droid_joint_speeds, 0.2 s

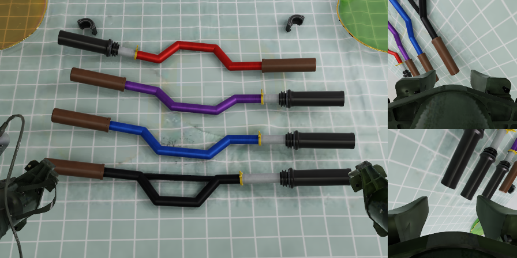R joints 2 50 -31 0 40 61, 224 -292 145, 58 0 -82, 71 50 50, 60. L joints -6 56 -34 -3 42 -53, 234 267 136, 52 -6 -85, -64 63 -43, 61. Camera 0 8 858, 43 -1 -90, -1 -100 1

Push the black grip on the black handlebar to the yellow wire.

[0.13, 0.54, -0.36, 0.13, 0.22, 0.61, 0.40, 0.06, 0.51, -0.36, -0.15, 0.20, -0.42, 0.40]
